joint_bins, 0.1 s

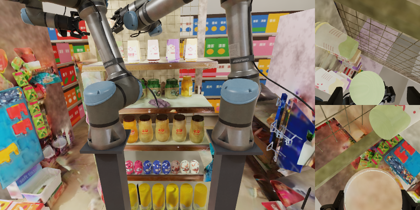R joints -32 -102 -96 -2 100 122, 469 332 209, 36 87 -35, -65 -4 -76, 76. L joints -27 -111 -62 -173 42 53, 474 454 210, 40 -90 -16, 46 5 89, 88. Camera -565 2 112, 93 6 -36, 5 -100 -3

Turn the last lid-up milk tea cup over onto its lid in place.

128 128 128 128 128 128 105 127 130 124 131 128 123 255
